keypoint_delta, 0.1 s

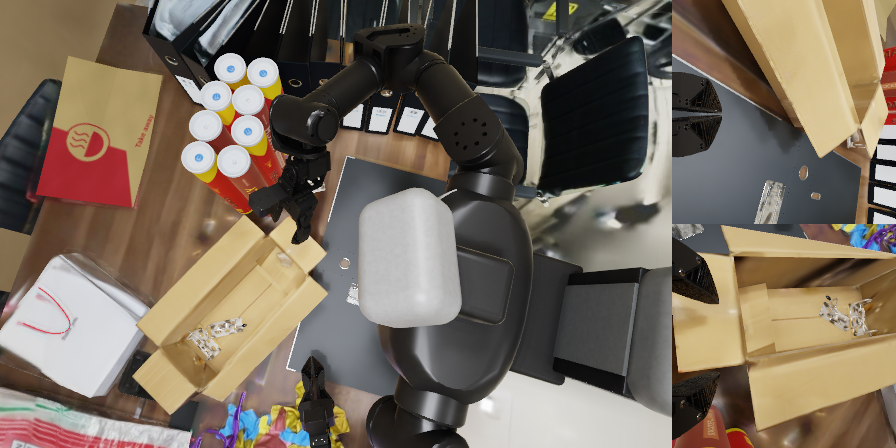R -132 925 159, -31 87 -39, -64 11 76, 69. L -64 1030 -174, -14 60 79, 99 4 15, 0. Camera 1112, 0 98 19, 100 0 0

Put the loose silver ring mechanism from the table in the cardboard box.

R524512550495513514504506533 L500500500
